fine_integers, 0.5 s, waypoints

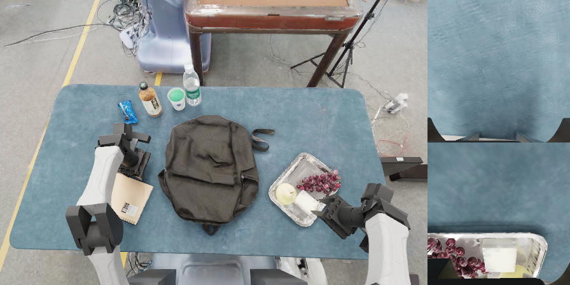R 304 -366 77, 12 16 -98, -73 68 2, 48. L 428 298 13, 2 -2 -100, -24 -97 1, 50. Camera 200 -17 885, 39 1 -92, -1 -100 -1
30399,-36576,7723,-11726,27192,1452,4793,42794,29831,1278,31015,-3844,287,4982

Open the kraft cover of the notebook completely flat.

30399,-36589,7725,-11755,27185,1440,4768,41003,30911,4650,33029,-5663,1237,4954
